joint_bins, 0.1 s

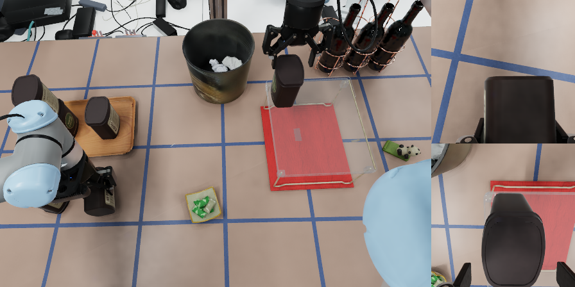R joints 95 -58 57 -76 -89 3, 640 -173 262, -24 0 -97, 3 -100 0, 87. L joints -75 -92 -127 -63 92 183, 380 345 70, -22 -5 -97, -20 98 0, 65. Camera 183 1 804, 42 3 -91, -1 -100 -4

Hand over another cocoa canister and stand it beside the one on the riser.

128 128 127 129 128 128 254 128 128 128 128 128 128 74
